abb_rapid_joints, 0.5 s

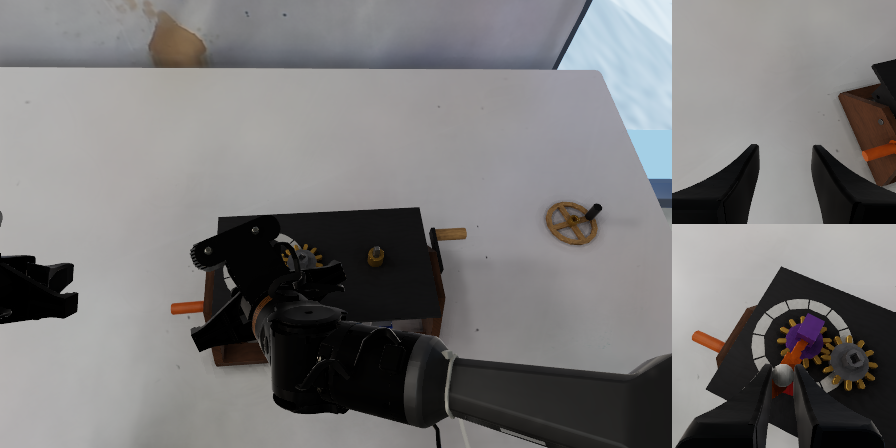R joints 74 100 -72 -41 43 69, 234 78 165, 58 29 -76, 46 -89 1, 15. L joints 30 53 -35 -38 51 59, 241 311 197, 64 -15 -75, -22 -98 0, 39. Camera 2 4 683, 52 -3 -85, -2 -100 2
T_ROB_R: MoveAbsJ [74.1,99.9,-72.0,-40.9,42.7,68.7], vmax, fine, tool0;
T_ROB_R: g_MoveTo 14.9;
T_ROB_L: MoveAbsJ [29.6,53.0,-35.3,-37.7,50.6,59.4], vmax, fine, tool0;
T_ROB_L: g_MoveTo 39.2;

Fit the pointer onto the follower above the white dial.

T_ROB_R: MoveAbsJ [71.6,100.5,-73.0,-39.4,41.6,65.8], vmax, fine, tool0;
T_ROB_R: g_MoveTo 0.0;
T_ROB_L: g_MoveTo 40.5;
